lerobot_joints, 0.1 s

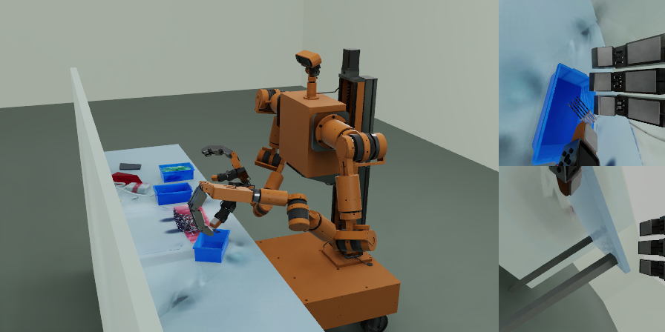R joints 98 -82 -141 -58 -114 128 151, 347 -418 -72, 93 4 -37, -4 100 3, 114, tips -128 -30 147, -227 -162 111, -204 -195 108, -175 -220 96. L joints -92 -70 -125 119 -75 -42 -125, 604 465 85, 11 10 -99, 79 60 14, 24, tips -134 66 123, -124 97 121, -96 118 121, -72 142 110. Torso joints 344. Base. Camera 997 1958 858, -31 -89 -34, -94 33 0
{"right_j1.pos": 98.4, "right_j2.pos": -82.2, "right_j3.pos": -141.2, "right_j4.pos": -57.7, "right_j5.pos": -114.0, "right_j6.pos": 128.4, "right_j7.pos": 151.1, "right_grip.pos": 100, "right_thumb_x.pos": -128.5, "right_thumb_y.pos": -30.4, "right_thumb_z.pos": 147.1, "right_index_x.pos": -226.5, "right_index_y.pos": -162.3, "right_index_z.pos": 110.9, "right_middle_x.pos": -204.0, "right_middle_y.pos": -195.1, "right_middle_z.pos": 107.8, "right_ring_x.pos": -175.4, "right_ring_y.pos": -220.5, "right_ring_z.pos": 95.8, "left_j1.pos": -91.6, "left_j2.pos": -70.2, "left_j3.pos": -124.9, "left_j4.pos": 118.6, "left_j5.pos": -74.9, "left_j6.pos": -41.8, "left_j7.pos": -125.4, "left_grip.pos": 20, "left_thumb_x.pos": -133.6, "left_thumb_y.pos": 65.5, "left_thumb_z.pos": 123.2, "left_index_x.pos": -124.3, "left_index_y.pos": 96.5, "left_index_z.pos": 120.9, "left_middle_x.pos": -96.0, "left_middle_y.pos": 118.5, "left_middle_z.pos": 120.9, "left_ring_x.pos": -72.3, "left_ring_y.pos": 142.3, "left_ring_z.pos": 109.8, "t1.pos": 343.6, "forward.pos": 0.0, "left.pos": 0.0, "turn_left.pos": 0.0}

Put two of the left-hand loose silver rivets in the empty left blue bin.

{"right_j1.pos": 98.4, "right_j2.pos": -82.2, "right_j3.pos": -141.2, "right_j4.pos": -57.7, "right_j5.pos": -114.0, "right_j6.pos": 128.4, "right_j7.pos": 151.1, "right_grip.pos": 100, "right_thumb_x.pos": -128.9, "right_thumb_y.pos": -29.8, "right_thumb_z.pos": 147.3, "right_index_x.pos": -226.3, "right_index_y.pos": -162.2, "right_index_z.pos": 111.1, "right_middle_x.pos": -203.9, "right_middle_y.pos": -195.0, "right_middle_z.pos": 108.0, "right_ring_x.pos": -175.1, "right_ring_y.pos": -220.2, "right_ring_z.pos": 96.1, "left_j1.pos": -89.4, "left_j2.pos": -69.9, "left_j3.pos": -124.6, "left_j4.pos": 117.4, "left_j5.pos": -78.3, "left_j6.pos": -39.3, "left_j7.pos": -121.8, "left_grip.pos": 19, "left_thumb_x.pos": -133.6, "left_thumb_y.pos": 65.6, "left_thumb_z.pos": 123.1, "left_index_x.pos": -124.8, "left_index_y.pos": 97.0, "left_index_z.pos": 121.2, "left_middle_x.pos": -95.7, "left_middle_y.pos": 118.1, "left_middle_z.pos": 120.9, "left_ring_x.pos": -72.4, "left_ring_y.pos": 142.5, "left_ring_z.pos": 109.8, "t1.pos": 343.6, "forward.pos": 0.0, "left.pos": 0.0, "turn_left.pos": 0.0}
